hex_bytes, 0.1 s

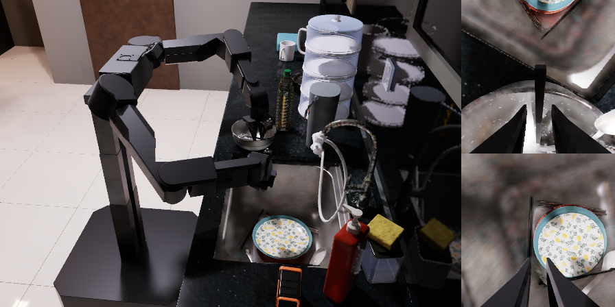R 111 938 1150, 12 93 35, 93 2 -36, 17. L 108 872 1382, 5 99 -13, -91 -1 -40, 28. Camera 932, 0 56 83, 100 0 0

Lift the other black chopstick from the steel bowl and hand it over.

800800800800800800D19800800800800800800B94
